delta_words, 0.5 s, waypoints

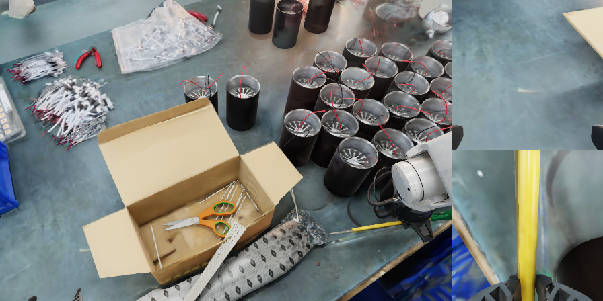R 435 741 301, 27 96 4, -17 1 99, 11. L -335 693 117, -12 61 78, 99 0 15, 82. Camera 828, 0 83 56, 100 0 0

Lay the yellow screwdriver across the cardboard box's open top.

R left 20 up 132 near 1 tipaway 0 close 11
